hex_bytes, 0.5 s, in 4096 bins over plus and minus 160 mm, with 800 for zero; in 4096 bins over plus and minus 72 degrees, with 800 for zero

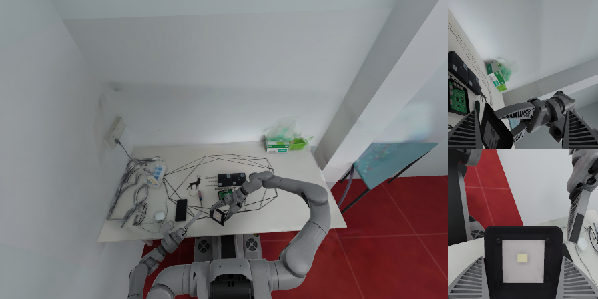R -63 1122 448, -65 71 -27, -76 -57 32, 106. L -170 1045 418, 70 -7 71, 20 -93 -30, 119. Camera 1258, -2 75 66, 100 2 0

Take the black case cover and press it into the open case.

8C4A906A954097397A3F68827C69386C371E8DA007
